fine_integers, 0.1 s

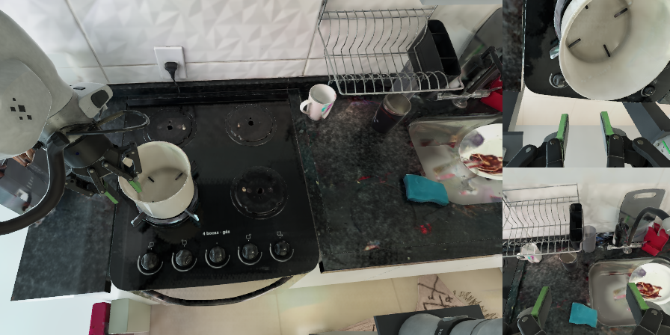R 347 -620 444, 83 1 -56, -1 -100 -2, 85. L 341 188 220, -22 -24 -95, 33 -93 16, 37. Camera 81 -6 776, 46 -9 -88, -10 -99 5
34688,-61975,44361,-27565,229,-14744,8511,34141,18756,22039,28741,4638,-3763,3683

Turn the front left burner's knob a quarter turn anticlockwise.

34688,-61975,44362,-27565,230,-14743,8509,29818,17978,22568,28621,7234,-2786,4049
